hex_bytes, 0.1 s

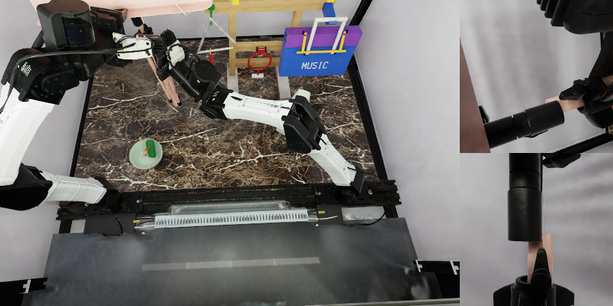R -215 513 542, -68 -38 63, 68 0 73, 17. L -244 426 495, 21 35 91, -10 94 -33, 60. Camera 878, -1 92 38, 100 1 0

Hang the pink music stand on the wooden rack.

81D7F880180380D803FFF7F68047BE7F17F68045E6
